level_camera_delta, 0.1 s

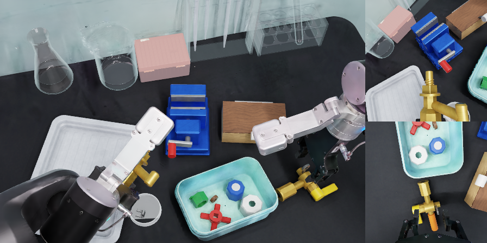R 225 753 379, -16 99 0, -25 -4 97, 42. L -109 752 343, 7 82 56, 80 29 -53, 35. Camera 852, 0 85 53, 100 0 0

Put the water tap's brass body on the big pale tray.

R493508497501492495500 L468506500501495501486
